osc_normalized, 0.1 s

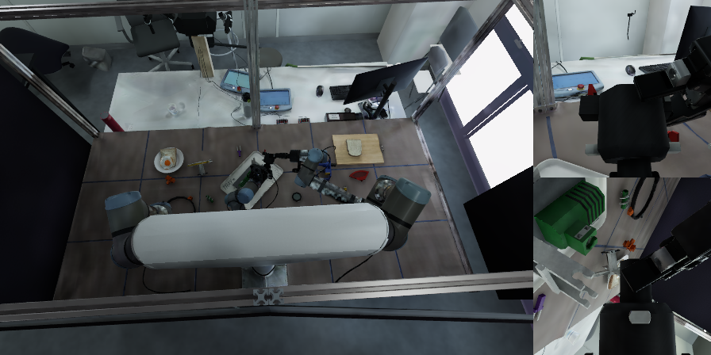R 596 -86 253, 21 95 -22, -44 30 85, 74. L 540 -54 217, 77 -43 -47, -43 -89 10, 29. Camera -192 -6 1651, 42 -3 -91, -7 -100 0

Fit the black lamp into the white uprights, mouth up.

[0.000, 0.004, -0.002, 0.000, 0.000, 0.000, -0.70, 0.000, 0.000, 0.000, 0.000, 0.000, 0.000, 1.00]
